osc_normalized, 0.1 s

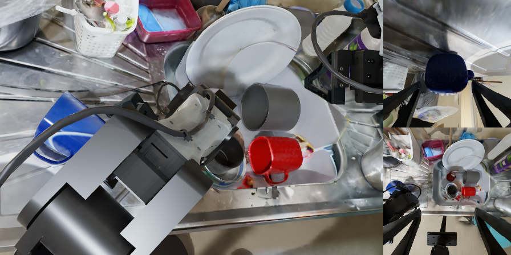R 279 -270 305, 48 2 -88, 2 -100 -1, 98. L 315 22 66, 46 48 -75, -79 60 -10, 94. Camera 2 203 695, 42 -45 -79, -21 -89 40

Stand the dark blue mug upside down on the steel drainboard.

[0.000, 0.000, 0.000, 0.000, 0.000, 0.000, -1.00, -0.025, 0.013, -0.007, 0.019, 0.085, -0.006, -0.92]
